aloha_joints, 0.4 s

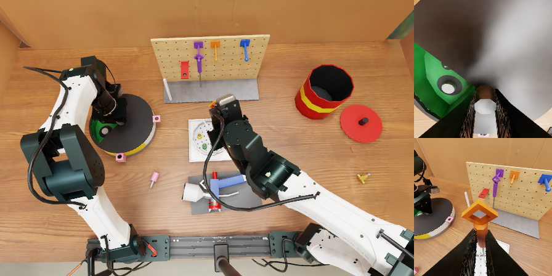R joints 45 78 48 5 19 9, 339 3 228, 84 37 -40, 40 -92 0, 13. L joints 10 122 98 -66 0 7, 401 321 70, -1 -1 -100, 6 -100 1, 24. Camera 68 26 801, 34 0 -94, -3 -100 -1
[0.183, 2.138, 1.703, -1.144, 0.008, 0.127, 0.25, 0.778, 1.359, 0.838, 0.088, 0.329, 0.151, 0.13]

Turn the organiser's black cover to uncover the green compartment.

[0.183, 2.139, 1.703, -1.144, 0.008, 0.126, 0.52, 0.779, 1.359, 0.836, 0.088, 0.329, 0.151, 0.00]
